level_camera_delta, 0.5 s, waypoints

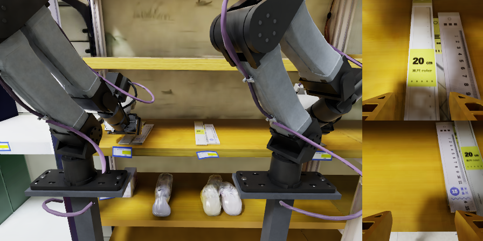R 344 219 593, 2 62 79, 100 0 -2, 55. L -180 251 672, 5 61 79, 100 0 -6, 46. Camera 282, 0 31 95, 100 0 0

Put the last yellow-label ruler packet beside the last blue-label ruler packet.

R500500500501500500501 L501480493500500500499
